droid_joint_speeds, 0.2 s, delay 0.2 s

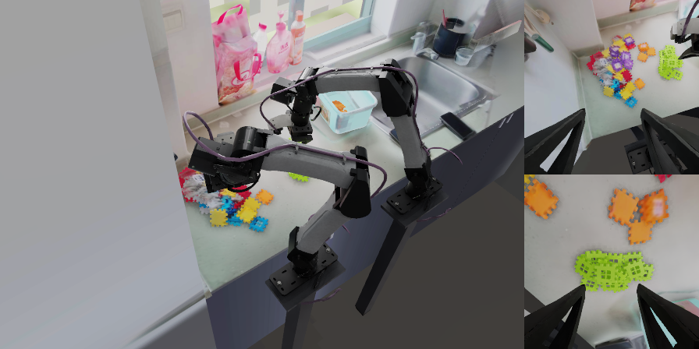R joints 31 118 99 -66 0 -34, 355 -13 120, 7 4 -100, 91 -41 5, 67. L joints 47 68 79 -82 33 59, 219 328 297, 58 -18 -79, -30 -95 0, 72. Camera -376 655 1093, 52 -38 -76, -58 -81 1

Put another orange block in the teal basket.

[0.22, 0.17, 0.16, -0.05, -0.01, -0.18, 0.24, 0.00, 0.00, 0.00, 0.00, 0.00, 0.00, 0.20]
